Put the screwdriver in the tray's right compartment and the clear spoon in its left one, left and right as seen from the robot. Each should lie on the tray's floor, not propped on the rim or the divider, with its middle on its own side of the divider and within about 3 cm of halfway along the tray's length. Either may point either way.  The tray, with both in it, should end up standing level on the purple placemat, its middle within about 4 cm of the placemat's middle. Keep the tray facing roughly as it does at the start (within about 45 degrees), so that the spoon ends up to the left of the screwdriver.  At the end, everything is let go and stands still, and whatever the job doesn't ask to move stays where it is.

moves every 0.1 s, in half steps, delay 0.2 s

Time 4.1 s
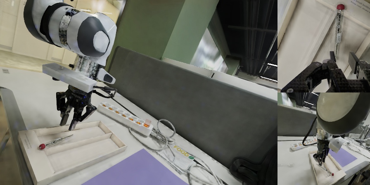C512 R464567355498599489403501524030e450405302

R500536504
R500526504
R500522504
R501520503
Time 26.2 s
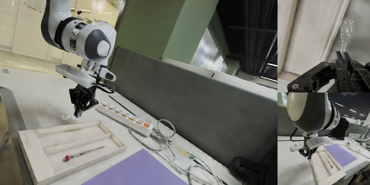C512 R462568378499600498409499541008e449411312

R533514442503534497493
R527524451503524497493
R521528459501518498493
R513522475501512498493
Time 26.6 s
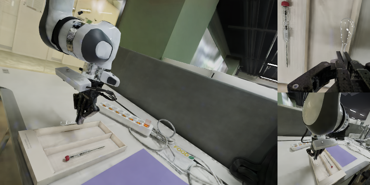C512 R468569369499600499419500559008e450409310

R507524488501510498493
R504526495501508498493
R503526499501506498493
R502526501501506498493
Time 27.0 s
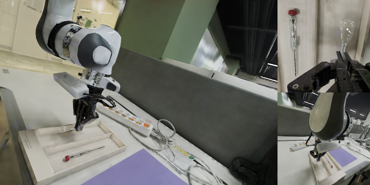C512 R470572365499600499422500562008e451410311

R504526502501506498493
R505524504503506499493
R506524507503506499493
R505520509501506498493
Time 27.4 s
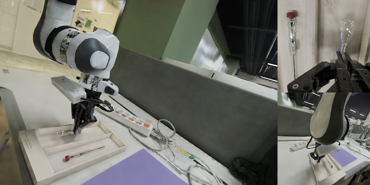C512 R470575364499600499422500562008e452412313

R505514509
R504510510
R504506510
R503504508
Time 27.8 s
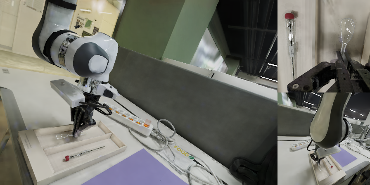C512 R470578364499600499422500563008e453414315

R503502508
R504502506
R502502505
hold
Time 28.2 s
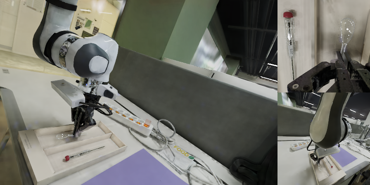C512 R470578365499600499423500564008e453414316

hold
hold
hold
hold
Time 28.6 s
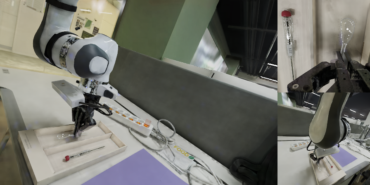C512 R470578365500600499424500565008e453414316

hold
R501498498500498500515
R501498498500498500515
R501496498500498500515
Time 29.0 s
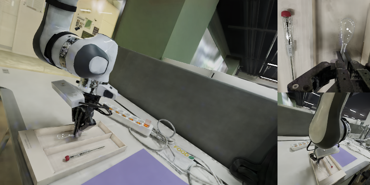C512 R470578365500600499424500565008e453414316

R501496498500500500505
R501478498
R501462498
R502434494
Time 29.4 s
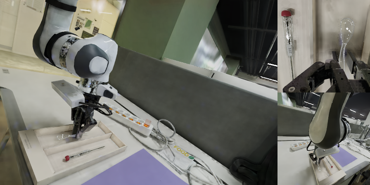C512 R470578365500600499423501564023e453414316

R502408486
R512412455499500502505
R523426425499500502505
R524450410497498501507
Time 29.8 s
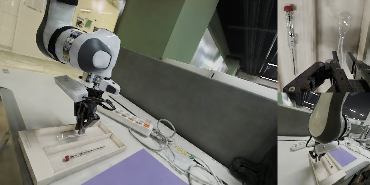C512 R471573367501600500424500565022e452411312

R525470409
R514480434
R504486458
R499486476
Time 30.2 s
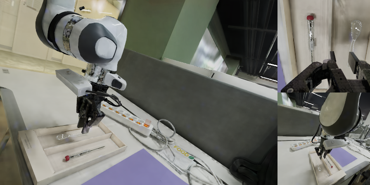C512 R475566358501600500425501566030e451406303

R498488484
R499488487
R498488488
R500488489
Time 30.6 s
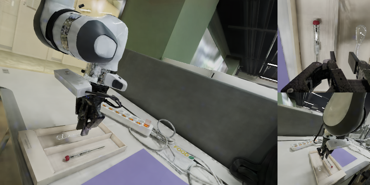C512 R476566355501600499424501565030e451405302

R499490491
R498494495
R494498498
R496500500
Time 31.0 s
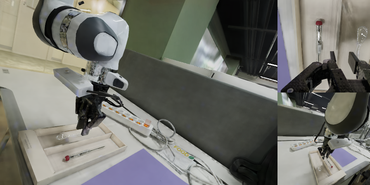C512 R476565354501600500423501564030e450404300

R495502502
R497504503
R499504502
R501504503
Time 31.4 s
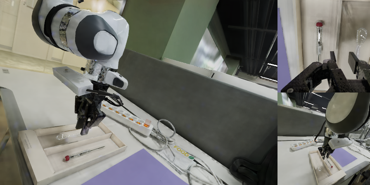C512 R476564354500600499423501563030e450403299

R501504503
R501504503
R501504503
R501504503
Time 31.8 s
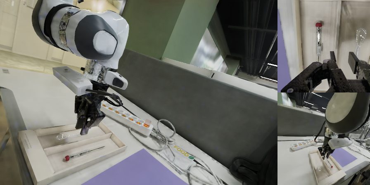C512 R476564354500600499423501564030e450404299

R501518503
R501532503
R503546503
R503552508
R506552511
R506548511
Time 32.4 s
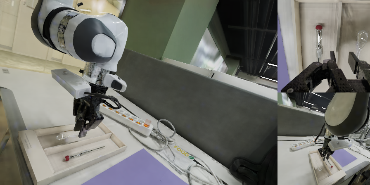C512 R475568353500600498423501564030e451405302

R506538511
R506532511
R506528511
R506526511
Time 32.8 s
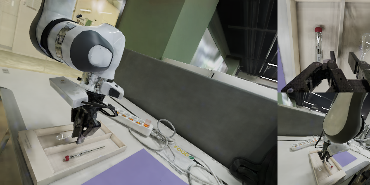C512 R475573353499600498423501564030e453408307

R506526511
R506526511
R506520511
R504516510
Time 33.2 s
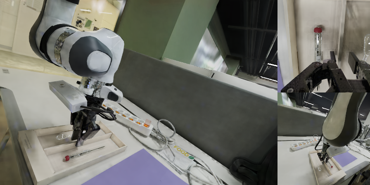C512 R475575353499600498423501564030e455410310

R504510510
R505508509
R505506509
R505506509
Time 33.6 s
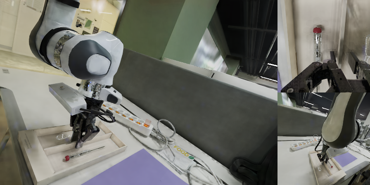C512 R475577353499600498423501564030e455411311

R504506506
R503506503
R501504503
hold
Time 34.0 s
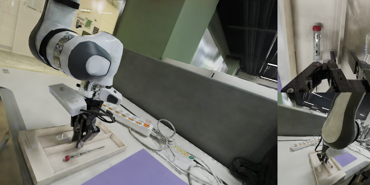C512 R476577354500600499423501564030e456412312

hold
hold
hold
hold
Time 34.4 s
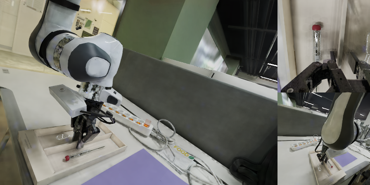C512 R476578354500600499423501564030e456412312

R500498500500500500470
R500498500500500500470
R501498498500500500473
R501498498500500500483
R501498498500500500493
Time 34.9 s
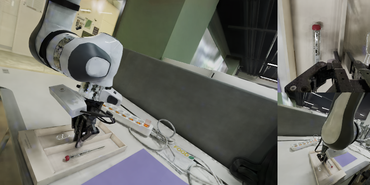C512 R476578354500600499423501564012e456412312

hold
hold
hold
hold
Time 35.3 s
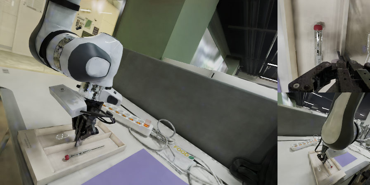C512 R476578354500600499423501564005e456412312

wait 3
R498472499
R498448499
R498424499
R496406494
R496422490
R495444487
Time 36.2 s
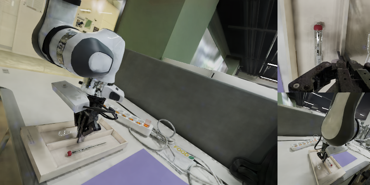C512 R476573356500600500423500564005e455410309

R494470484
R494488484
R495496485
R496496488
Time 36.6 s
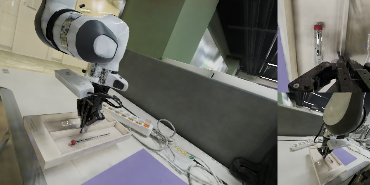C512 R476566356500600501423500564005e451405301

R499494493
R500494496
R500494500
R500496500
